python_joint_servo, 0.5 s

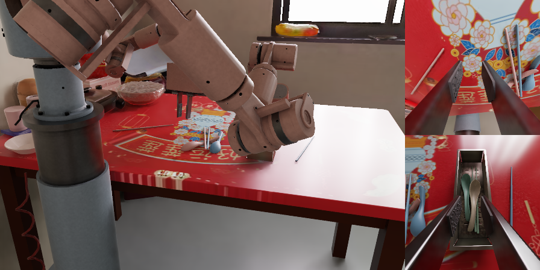R joints -48 84 51 -83 32 72 -2, 573 -47 97, 48 43 -77, 67 -74 1, 30. L joints -130 -83 137 -90 -46 111 -89, 437 248 60, -13 -11 -99, 55 -84 2, 29. Camera -105 -867 493, 45 81 -38, 87 -49 0
right.servo_j([-0.834, 1.466, 0.894, -1.453, 0.559, 1.265, -0.027])
right.gripper.move(0.030)
left.servo_j([-2.264, -1.449, 2.394, -1.575, -0.796, 1.943, -1.554])
left.gripper.move(0.029)

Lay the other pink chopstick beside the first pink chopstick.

right.servo_j([-0.836, 1.466, 0.892, -1.451, 0.559, 1.265, -0.028])
left.servo_j([-2.286, -1.594, 2.317, -1.307, -0.628, 1.788, -1.867])
left.gripper.move(0.030)
